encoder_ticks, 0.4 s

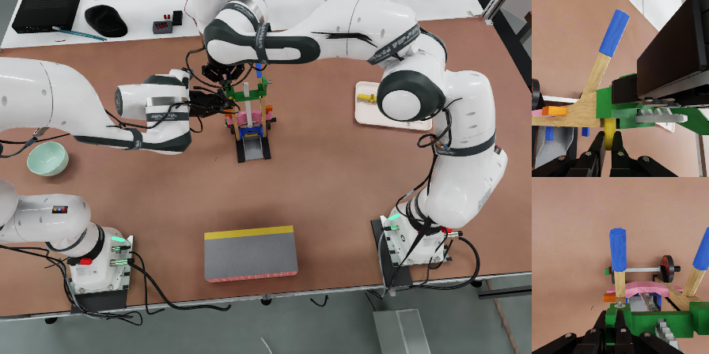R joints 42 34 18 -70 -11 103 57, 421 62 287, 1 -1 -100, 5 -100 1, 11. L joints -2 -4 -55 -134 -133 173 60, 369 56 258, 40 -70 -60, 2 -64 77, 11. Camera -264 -18 1050, 42 -2 -91, -8 -100 -1
2523,2434,2252,1256,1926,3215,2700,11,2027,2005,1418,518,534,4013,2736,11

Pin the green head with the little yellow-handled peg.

2525,2428,2252,1249,1929,3214,2701,0,2030,2022,1427,529,558,4014,2724,0
